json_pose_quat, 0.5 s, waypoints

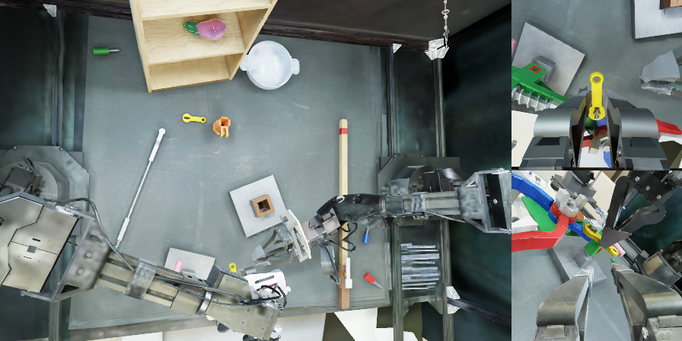R -145 8 134, -49 86 -10, 64 44 63, 18. L -175 60 146, 2 -1 -100, 23 -97 1, 11. Camera -4 200 850, 6 -26 -96, -1 -97 26
{"right": {"position": [-0.145, 0.008, 0.134], "rotation": [0.432, -0.134, -0.731, -0.511], "gripper": 0.018}, "left": {"position": [-0.175, 0.060, 0.146], "rotation": [0.003, 0.993, 0.114, 0.007], "gripper": 0.011}}

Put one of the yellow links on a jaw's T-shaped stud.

{"right": {"rotation": [0.431, -0.134, -0.731, -0.512], "gripper": 0.017}, "left": {"position": [-0.180, 0.067, 0.148], "rotation": [-0.007, 0.897, 0.440, 0.035], "gripper": 0.000}}
